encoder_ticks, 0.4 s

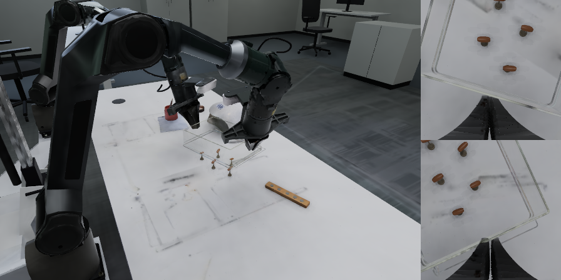R joints 1 111 -83 28 57 -99, 421 -210 117, 19 38 -91, 98 -13 15, 0. L joints -37 116 -86 -13 44 26, 364 -12 100, 19 -30 -93, -84 -55 1, 0. Camera 58 -661 458, 42 76 -50, 88 -48 0
2058,3316,1103,2363,2696,920,0,1631,3362,1064,1899,2550,2342,0

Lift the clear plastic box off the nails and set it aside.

2092,3260,1193,2376,2670,943,0,1627,3305,1136,1881,2508,2367,0
